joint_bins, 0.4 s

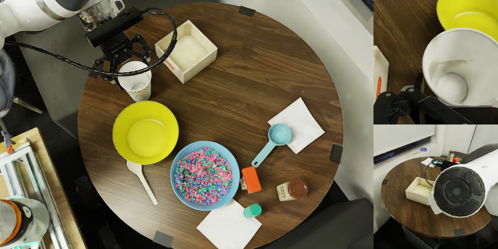R joints 11 12 28 -114 -44 95 -45, 489 162 74, 11 -71 -70, -99 -17 1, 88. Camera 442 -228 827, 14 27 -95, 89 -46 0

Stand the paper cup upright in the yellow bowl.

128 128 128 128 128 128 128 255
